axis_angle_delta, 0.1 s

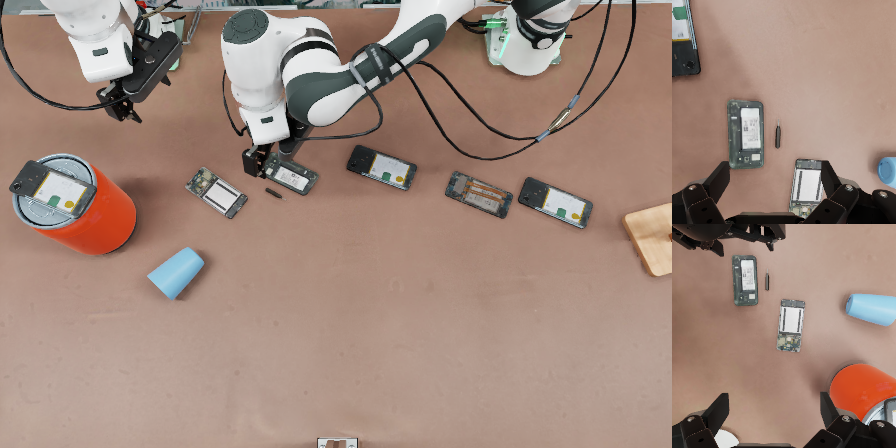R 356 -332 326, 0 -1 -100, 88 -48 0, 89. L 404 -126 175, 12 -3 -99, 88 -47 12, 89. Camera 856 27 1047, -33 -2 -94, 0 100 -2

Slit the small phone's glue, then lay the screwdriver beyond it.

right position: 0.0 0.0 0.0
left position: -0.8 1.4 1.4; rotation: 0.00 0.88 -0.48 1.3
